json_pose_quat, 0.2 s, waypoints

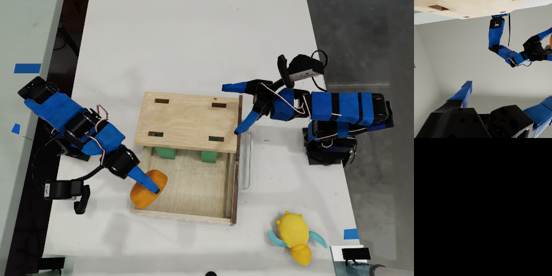R 19 -56 208, 11 99 4, -99 10 11, 90. L -155 90 171, -42 -60 -69, 39 56 -73, 68. Camera -252 -31 635, 39 2 -92, 4 -100 -1
{"right": {"position": [0.019, -0.056, 0.208], "rotation": [0.508, -0.434, 0.542, 0.510], "gripper": 0.090}, "left": {"position": [-0.155, 0.090, 0.171], "rotation": [0.120, -0.277, -0.875, 0.378], "gripper": 0.068}}

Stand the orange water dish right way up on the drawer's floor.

{"right": {"position": [0.024, -0.049, 0.211], "rotation": [0.543, -0.439, 0.515, 0.498], "gripper": 0.097}, "left": {"position": [-0.129, 0.066, 0.183], "rotation": [0.115, -0.230, -0.866, 0.430], "gripper": 0.048}}
